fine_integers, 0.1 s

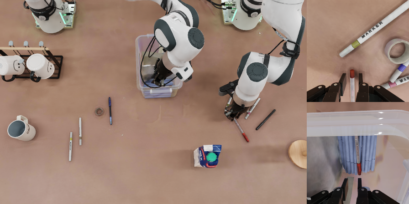R 396 29 106, -3 -39 -92, 100 4 -4, 21. L 553 402 16, 16 7 -98, -42 91 0, 26. Camera 860 38 1059, -35 -1 -94, 1 100 -2
39559,2862,10570,19671,20616,-4464,2119,55260,40180,1587,-6463,28988,557,2557

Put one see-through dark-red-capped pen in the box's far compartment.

40157,4241,11739,19770,20754,-3807,2148,55416,40182,1252,-6373,29010,540,2608
